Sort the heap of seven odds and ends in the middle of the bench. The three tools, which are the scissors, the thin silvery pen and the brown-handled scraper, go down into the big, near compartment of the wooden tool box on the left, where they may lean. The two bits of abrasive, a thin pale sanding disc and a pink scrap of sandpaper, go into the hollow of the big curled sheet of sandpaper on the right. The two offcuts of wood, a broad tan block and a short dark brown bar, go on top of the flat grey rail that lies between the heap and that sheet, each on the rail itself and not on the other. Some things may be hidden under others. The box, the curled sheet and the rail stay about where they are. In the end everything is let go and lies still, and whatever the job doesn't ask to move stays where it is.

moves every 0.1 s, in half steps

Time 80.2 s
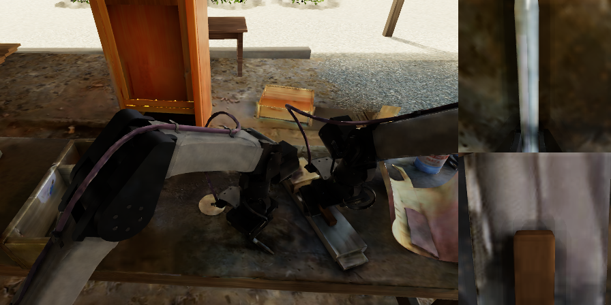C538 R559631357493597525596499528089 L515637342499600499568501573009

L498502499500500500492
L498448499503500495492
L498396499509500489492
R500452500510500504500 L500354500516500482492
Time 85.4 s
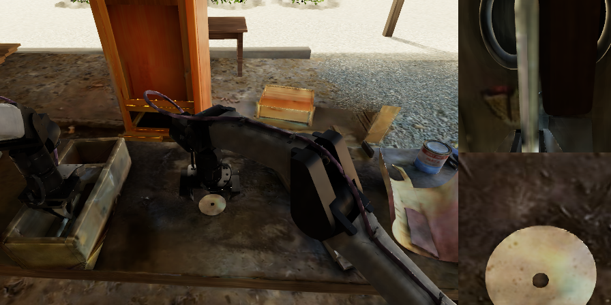C538 R491635369499598518600500504089 L408629350500600501600500501009

R504536500496500495500 L497520512494500498492
R504538500 L501510506
R504532500 L501502506
R506522499 L501500506
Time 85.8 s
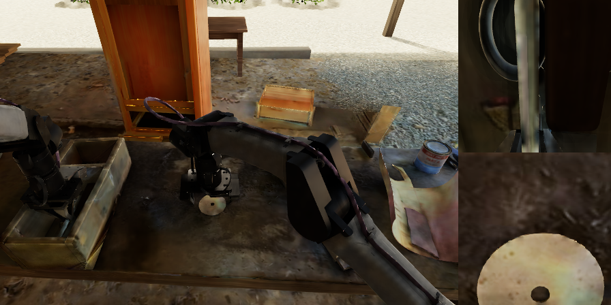C538 R491639369500599517600499504089 L408630350500600500600500501009

R504514500 L501500506
R503514499 L501500506
R503514499 L502500504
R504514498
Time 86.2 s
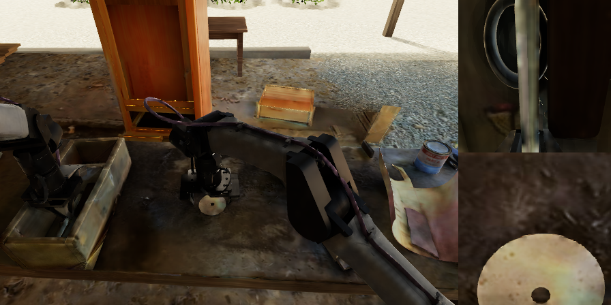C538 R491639369500599516600499504089 L407630352500600500600500501009

R503514499 L505502496
R503510499 L503502495
R503508499 L502500497
R503506499 L503500499
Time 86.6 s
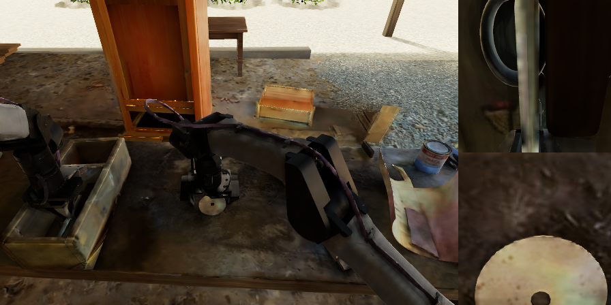C538 R491640369501599516600499504089 L408630351500600499600500501009

R503506499
R504506498
R504506498
R504506498
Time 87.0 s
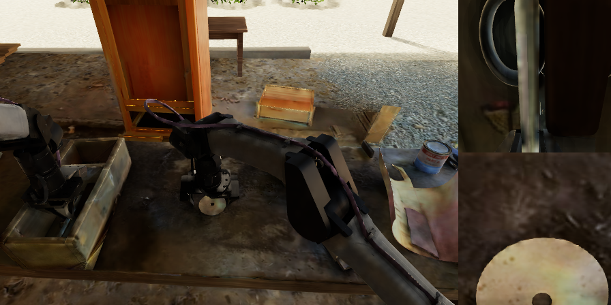C538 R490640369500599517600499504089 L408630351500600499600500501009

R504506498
R504504498
R504504498
R504504498
R504504498499500497460 L500500500500500500515
R502504497499500497460 L500500500500500500515
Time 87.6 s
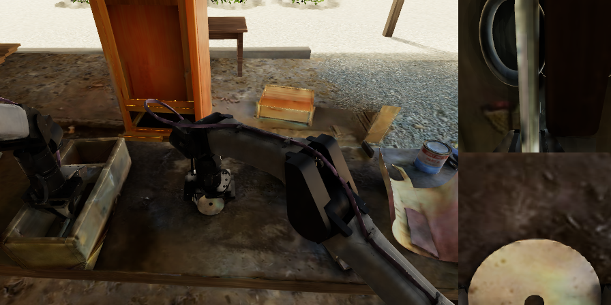C538 R490640370500599517600499504069 L408630351500600499600500501016

R503504495497500498460 L500500500500500500512
R504504498498500499460
R503504499498500499460
R502504497498500499460
